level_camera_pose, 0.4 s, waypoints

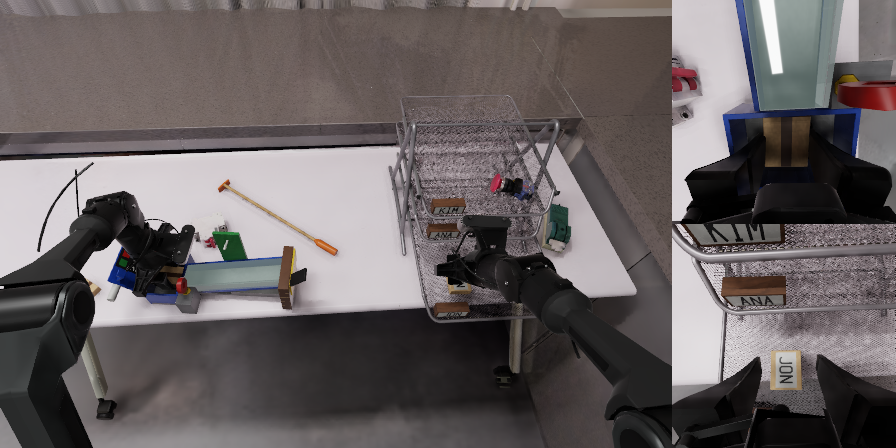R 262 664 371, -2 83 55, 100 0 3, 57. L -341 747 389, 10 100 -1, -9 0 -100, 42. Camera 773, 1 82 58, 100 -1 0
R565666343498583555600500503057 L415687347510600499491500400042

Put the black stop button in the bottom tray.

R571634357502584555588473538058 L415687347510599499491500400035
